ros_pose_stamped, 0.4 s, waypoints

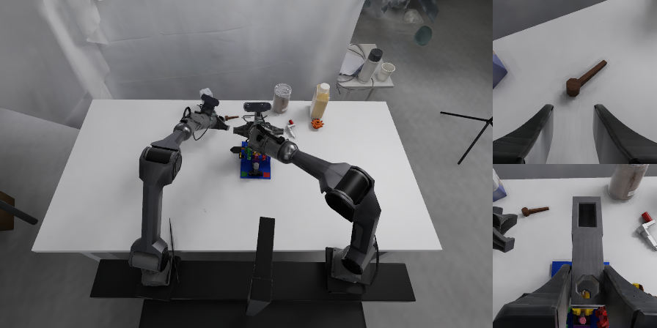R 418 -23 205, 73 -4 -69, -5 -100 1, 24. L 588 127 57, 66 -39 -64, -51 -86 -1, 29. Camera -173 38 927, 52 -2 -85, -1 -100 2
right_pose: {position: {x: 0.4181, y: -0.0229, z: 0.2050}, orientation: {x: 0.918, y: -0.020, z: 0.396, w: 0.014}}
right_gripper: {position: 0.0238}
left_pose: {position: {x: 0.5875, y: 0.1268, z: 0.0573}, orientation: {x: 0.872, y: -0.243, z: 0.409, w: 0.110}}
left_gripper: {position: 0.0285}

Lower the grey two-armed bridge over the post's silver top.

right_pose: {position: {x: 0.4176, y: -0.0230, z: 0.2015}, orientation: {x: 0.918, y: -0.018, z: 0.395, w: 0.017}}
right_gripper: {position: 0.0000}
left_gripper: {position: 0.0277}
